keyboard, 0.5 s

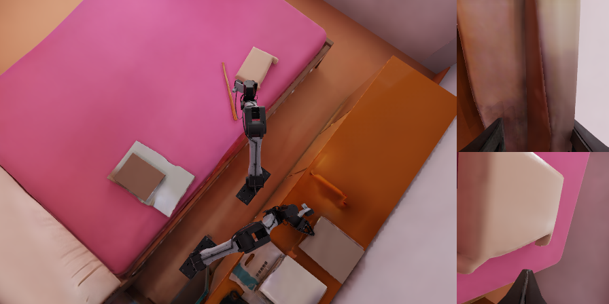R 145 1414 692, 20 52 83, 11 -86 51, 0. L 417 1356 -161, 78 11 -61, 9 -99 -6, 44. Camera 1728, 0 98 19, 100 0 0

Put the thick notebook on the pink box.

L> a14 r2 w12 x44
